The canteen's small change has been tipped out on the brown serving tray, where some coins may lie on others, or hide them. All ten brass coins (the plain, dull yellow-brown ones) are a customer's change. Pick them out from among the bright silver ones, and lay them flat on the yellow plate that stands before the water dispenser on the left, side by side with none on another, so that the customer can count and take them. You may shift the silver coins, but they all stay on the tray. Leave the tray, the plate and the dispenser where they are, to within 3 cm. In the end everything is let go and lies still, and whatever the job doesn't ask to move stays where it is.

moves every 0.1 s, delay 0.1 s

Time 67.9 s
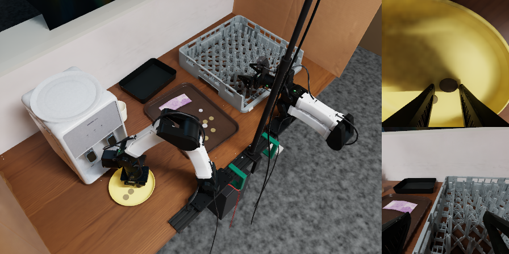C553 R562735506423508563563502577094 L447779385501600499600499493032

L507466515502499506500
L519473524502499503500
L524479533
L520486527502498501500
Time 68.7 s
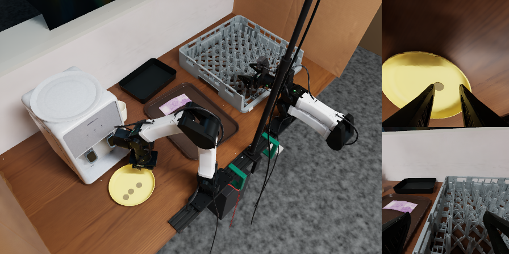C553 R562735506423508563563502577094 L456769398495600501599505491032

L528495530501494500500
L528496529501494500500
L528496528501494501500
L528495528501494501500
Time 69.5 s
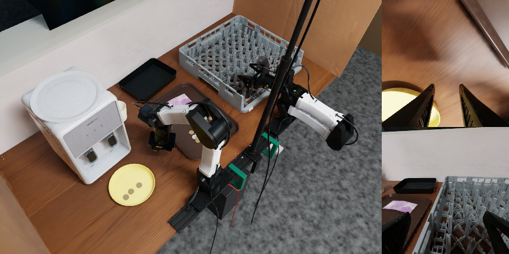C553 R562735506423508563563502577094 L473768419497600502600503492032

L529496529501494500500
L529496531501494500500
L528496533501494500500
L527496536501493500500
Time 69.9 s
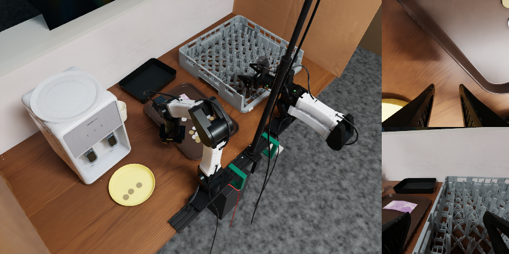C553 R562735506423508563563502577094 L483768428498600502600502492032

L518494528502493501500
L518494528502493501500
L521494531502494500500
L520494530502496500500
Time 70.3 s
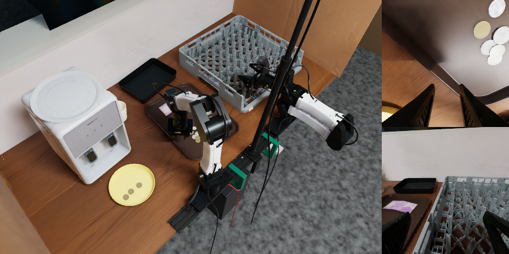C553 R562735506423508563563502577094 L491768436498600502600502495032

L522495530502495500500
L525494533502495500500
L526495533502496500500
L528496533502496499500
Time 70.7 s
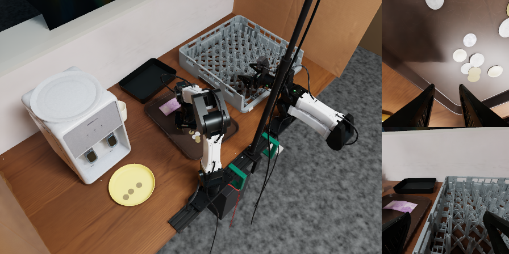C553 R562735506423508563563502577094 L498769446499600502600502495032

L530497532502495499500
L531497531502495499500
L536500524502495499500
L538503518502495499500
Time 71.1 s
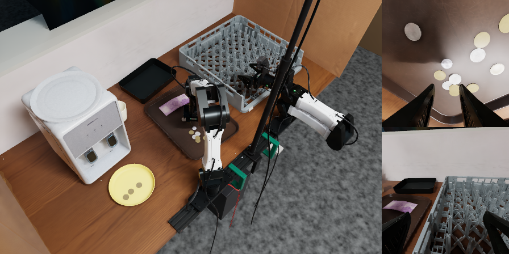C553 R562735506423508563563502577094 L508769455499600502600501496032

L537504514502496498500
L525502513503496499500
L521501509503496499500
L520502506503496499500
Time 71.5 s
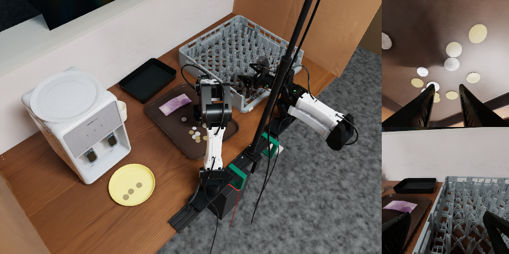C553 R562735506423508563563502577094 L517772457499600502600501498032

L521503503502497499500
L519505499
L516506497
L513506496
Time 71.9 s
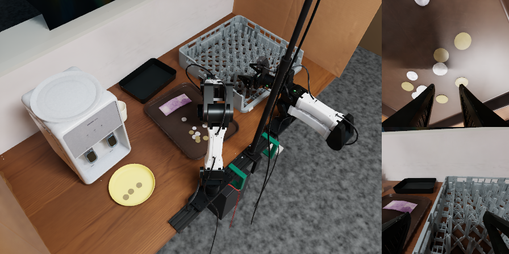C553 R562735506423508563563502577094 L522772459500600504600501499032

L512506496
L512506496
L513506496
L513506495
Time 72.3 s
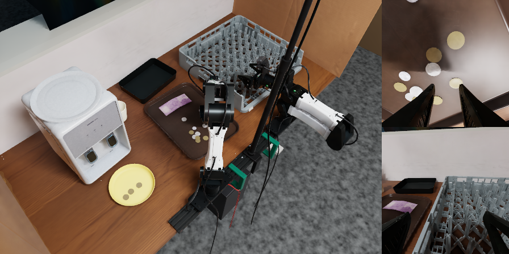C553 R562735506423508563563502577094 L525774458500600504600500500032

L510505496
L507503496
L505502498
L505502498
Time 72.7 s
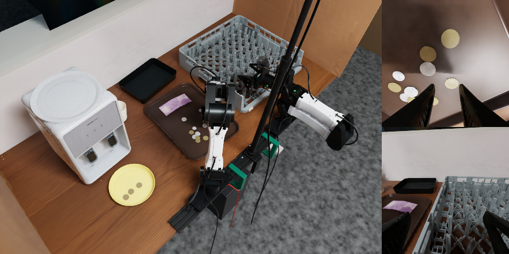C553 R562735506423508563563502577094 L526774458500600504600500500032

L505502498
L505502498
L505502498
L503501499
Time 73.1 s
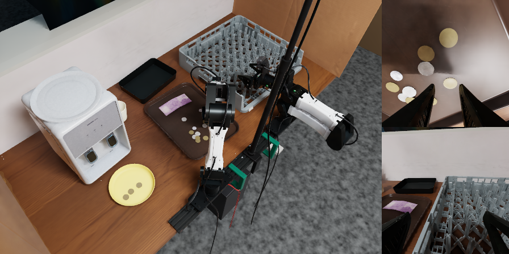C553 R562735506423508563563502577094 L527775457500600504600500500032

hold
hold
hold
L501505496499500500500
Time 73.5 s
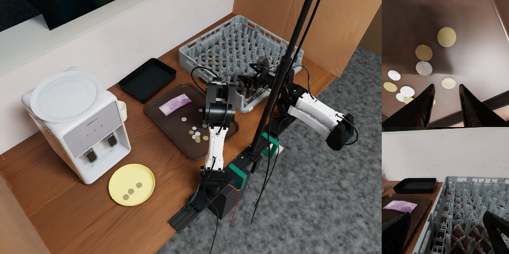C553 R562735506423508563563502577094 L527775457500600504600500501032

L501509493497500500500
L500508494497500500500
L500508496497500500500
L500507497497500500500
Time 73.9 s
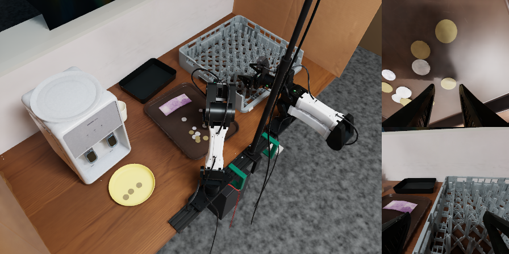C553 R562735506423508563563502577094 L527777455500600501600500501032

L500508497
L499508497497500500500
L499508496497500500500
L499506497
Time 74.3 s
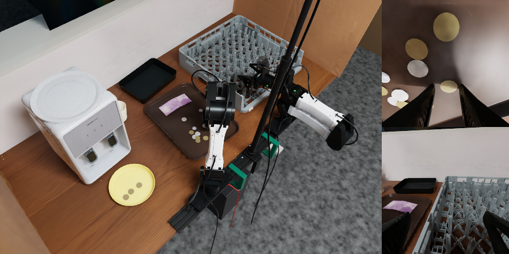C553 R562735506423508563563502577094 L527780454499600499600501501032

L499506497
L499508496497500500500
L499508496497500500500
L499508496497500500500
L499508497497500500500
L499507496497500500500
L499507497497500500500
L499508497497500500500
L499507497
L499507497497500500500
L499507497497500500495
L499508497497500500495
L498507497497500501492
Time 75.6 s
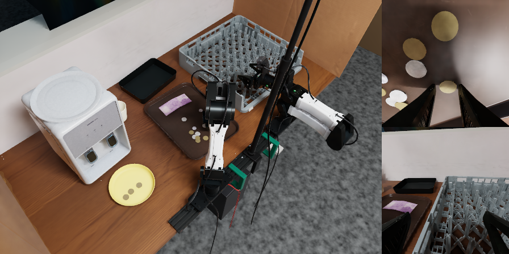C553 R562735506423508563563502577094 L528780454500600498600500501029

L498507497497500501492
L497507497497500502494
L496507497497500502500
L496507497497500502500
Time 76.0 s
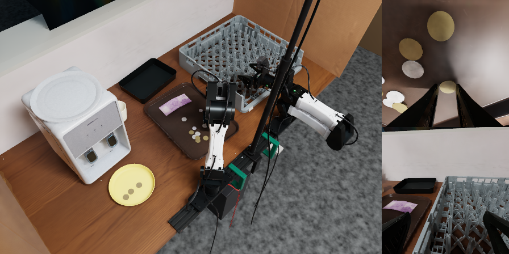C553 R562735506423508563563502577094 L528780454502600498600498501023

L496507497497500502500
L496499500500500502506
L497491503503500502500
L497483506506500501500
L498474509509500501500
L498468511511500500500
L498467511511500500500
L498476507507500500500
L497484505505500501500
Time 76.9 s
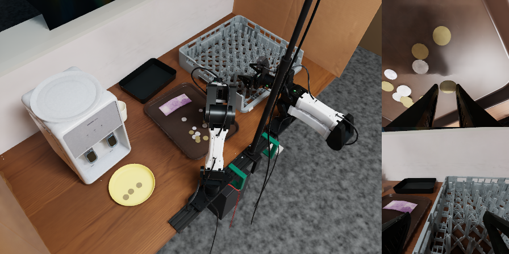C553 R562735506423508563563502577094 L529773457502600507600498501023

L497488503503500501500
L497488503503500501500
L497488503503500501500
L497488503503500501500
L497490504503500501500
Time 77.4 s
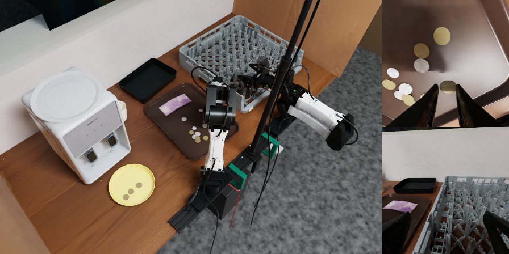C553 R562735506423508563563502577094 L529772457502600508600498501023

L498493504
L498496504
L498497503
L498497504
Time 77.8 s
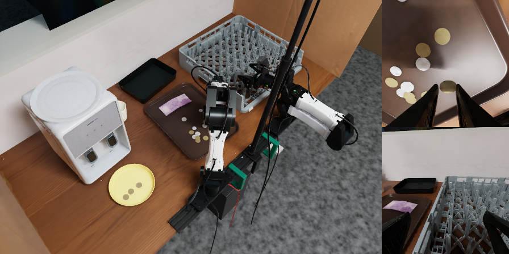C553 R562735506423508563563502577094 L529771457502600509600497501023

L499497503
L499498503
hold
hold
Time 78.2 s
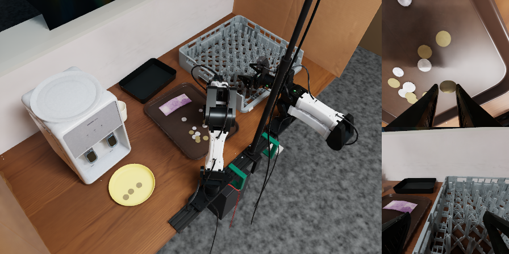C553 R562735506423508563563502577094 L528770458502600510600498501023

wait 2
L496500495
L491499490
L480498480499501500500
L471500469497501500500
L475504470495502500500
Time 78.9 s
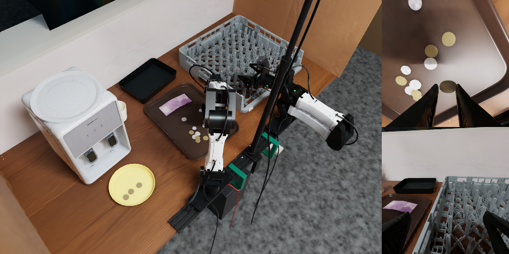C553 R562735506423508563563502577094 L523767455501599512600499502023

L476506469495503499500
L475506466496504499500
L472506462495503499500
L472506463496504499500
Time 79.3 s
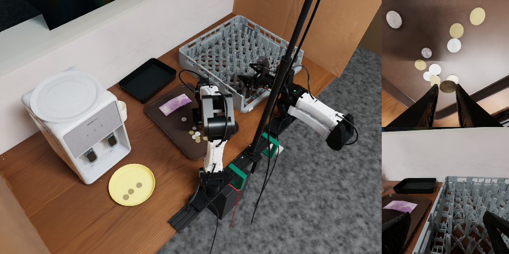C553 R562735506423508563563502577094 L514766448500599510600500501023

L472508463496505498500
L478509466496505498500
L480509467496505497500
L480509466496505497500
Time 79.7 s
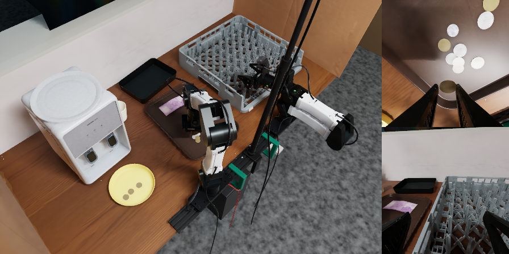C553 R562735506423508563563502577094 L503765439498600509600502501023

L486510472496505497500
L487510472496506496500
L484510469496505496500
L480510466496504496500
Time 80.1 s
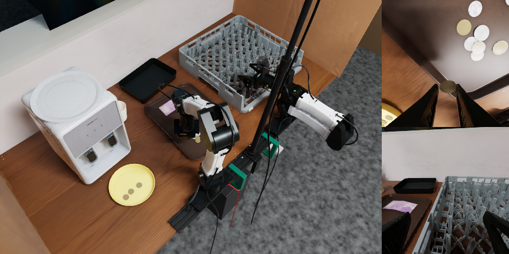C553 R562735506423508563563502577094 L495766432498600507600502499023

L481510467497505496500
L483510468497506496500
L484510468497506496500
L485510470498506496500
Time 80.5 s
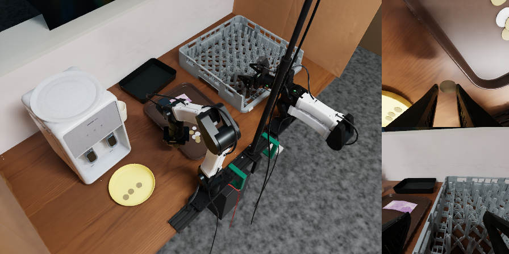C553 R562735506423508563563502577094 L484766421497600505600503499023

L485510470498506496500
L486510471498506495500
L486510472497506495500
L486511474497506495500
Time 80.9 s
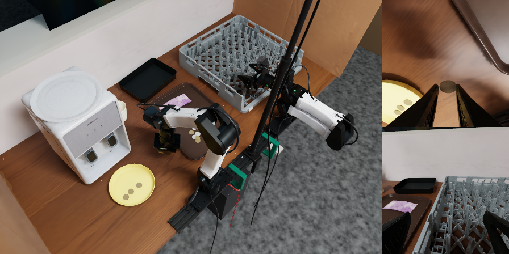C553 R562735506423508563563502577094 L476766414497600504600503498023

L484510475498506495500
L480508476499505496500
L477506477499505497500
L477508476499506497500
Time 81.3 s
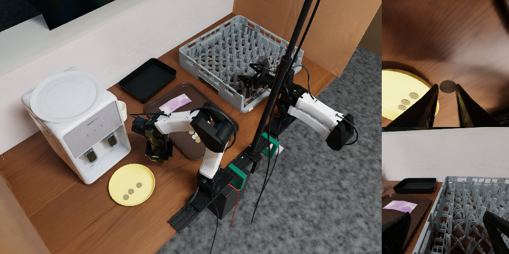C553 R562735506423508563563502577094 L469767405499600502600501496023

L477509475498506497500
L477513474498505497500
L478515476499505497500
L483515482499504498500
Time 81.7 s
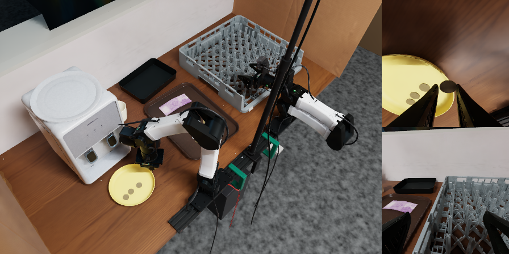C553 R562735506423508563563502577094 L461769397500600500600500494023

L487518487500504498500
L490519491500503498500
L493520492500502497500
L495519493500502497500
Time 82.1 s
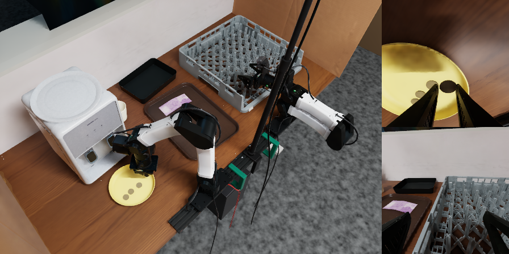C553 R562735506423508563563502577094 L456773392500600499600500491023

L496517494
L497514495
L499514496
L499515497
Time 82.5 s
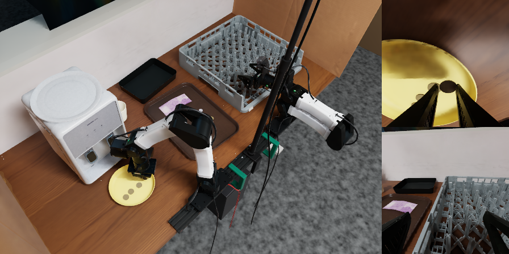C553 R562735506423508563563502577094 L454775391500600499600500490023

L500517497
L502517497
L505515497500500497500
L507513498500500496500
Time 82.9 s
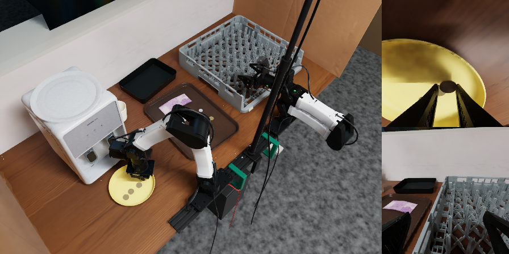C553 R562735506423508563563502577094 L452777391498600499599501490023

L508512498500499496500
L508512498500499496500
L509512498500499496500
L509512498500499496500
L509511498500499495514
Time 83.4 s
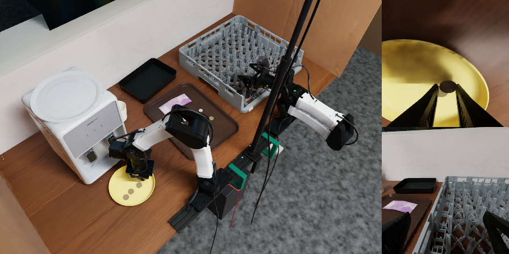C553 R562735506423508563563502577094 L452778391498600499599502490023

L507508498500499496509
L504504499
L502502499
hold
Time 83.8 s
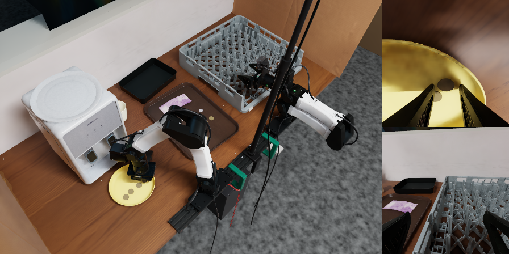C553 R562735506423508563563502577094 L454780390502600498599498490032

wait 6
L498495502501500502500
L496491502502500504500
L492484503503500508500
L489476505504500511500
L495469511504501509500
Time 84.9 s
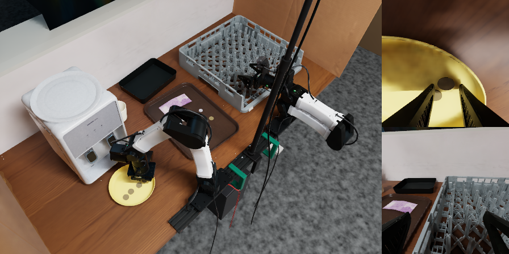C553 R562735506423508563563502577094 L453779390499600499600500491032

L503466516503501506500
L514469525502500503500
L517472534502500503500
L510479527503499504500
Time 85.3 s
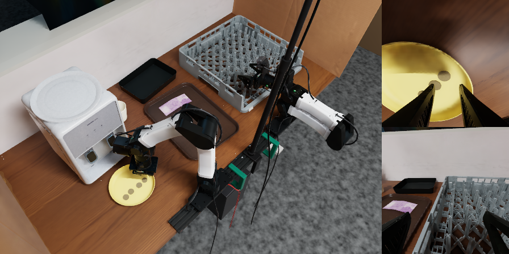C553 R562735506423508563563502577094 L456772393496600500599504489032

L511485526502498503500
L517489528502497502500
L523491534
L525492534501497501500
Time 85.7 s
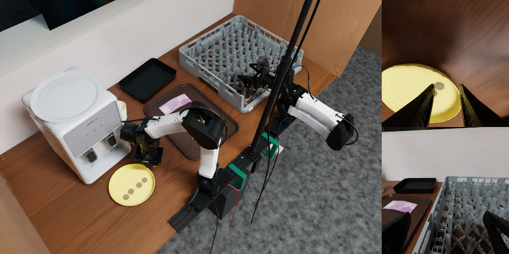C553 R562735506423508563563502577094 L461769403495600501599505488032

L524493533501497501500
L523494533501496501500
L523493533501496501500
L523493535501495501500
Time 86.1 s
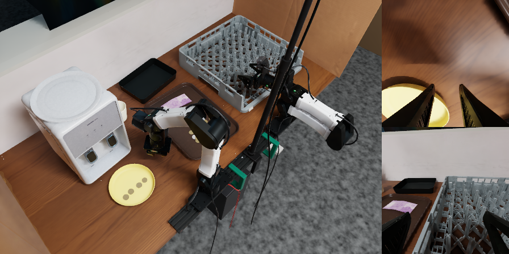C553 R562735506423508563563502577094 L468769414496600502599505487032

L522493536501495501500
L520493539501495501500
L511493529500495501500
L510492531501495501500
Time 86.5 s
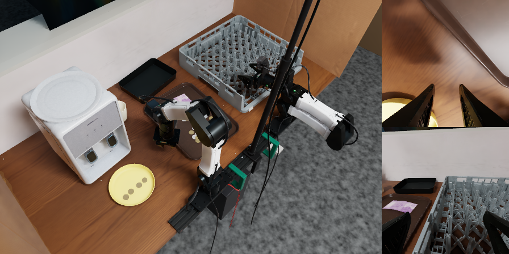C553 R562735506423508563563502577094 L478769426497600502599503488032

L512491535501496502500
L512491535501498502500
L513491536502497502500
L515492538502497501500
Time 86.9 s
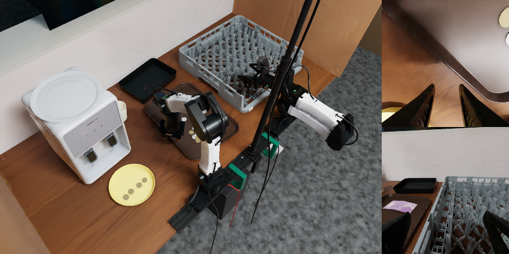C553 R562735506423508563563502577094 L482769434498600502599502489032

L515492538502497501500
L517492539501497501500
L519491541501497501500
L516491537502497501500
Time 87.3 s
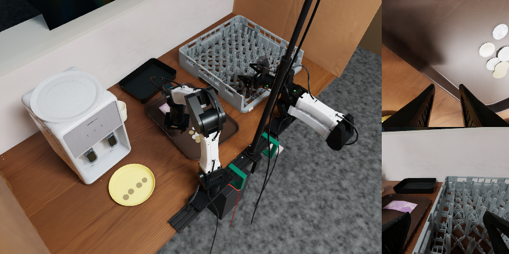C553 R562735506423508563563502577094 L488769446499600501599501489032

L516492537503497501500
L518492538502497501500
L515492532
L518493532
